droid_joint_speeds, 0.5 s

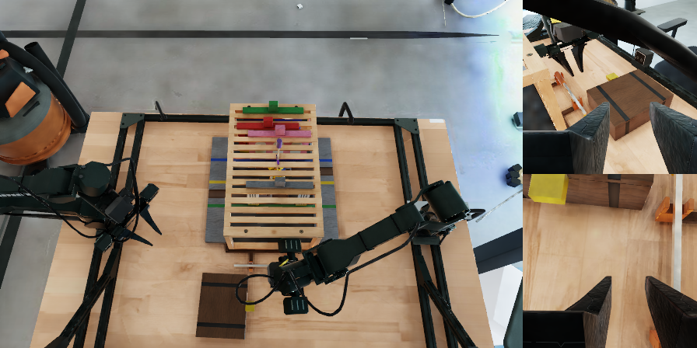R joints 25 113 72 -22 8 17, -160 -32 55, -5 48 -87, 100 9 0, 24. L joints 1 14 24 -35 31 14, -91 270 218, -52 -77 -36, -83 56 0, 28. Camera -297 12 1047, 41 1 -91, 2 -100 0

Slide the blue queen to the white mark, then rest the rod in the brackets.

[0.04, 0.05, 0.08, -0.04, 0.02, 0.06, 0.69, 0.00, 0.00, 0.00, 0.00, 0.00, 0.00, 0.65]
